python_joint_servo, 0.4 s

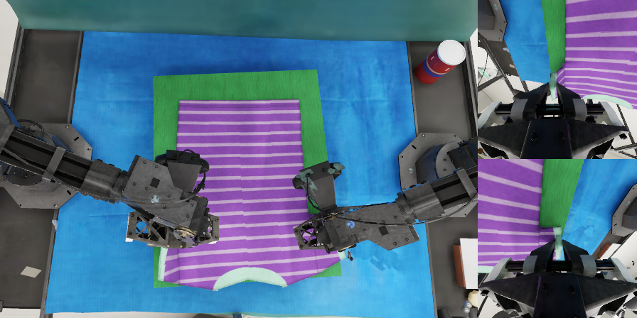R joints 23 9 19 2 76 94, -132 -182 101, 7 -24 -97, 30 -92 25, 11. L joints -19 11 4 -12 91 -108, -154 155 167, -12 33 -94, -1 -94 -33, 11. Camera -157 33 816, 23 -2 -97, 2 -100 2
right.servo_j([0.409, 0.156, 0.338, 0.033, 1.328, 1.649])
right.gripper.move(0.011)
left.servo_j([-0.323, 0.193, 0.078, -0.218, 1.585, -1.876])
left.gripper.move(0.011)

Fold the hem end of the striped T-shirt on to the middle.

right.servo_j([0.398, 0.182, 0.340, 0.033, 1.328, 1.646])
right.gripper.move(0.000)
left.servo_j([-0.242, 0.496, -0.289, -0.287, 1.834, -1.930])
left.gripper.move(0.000)
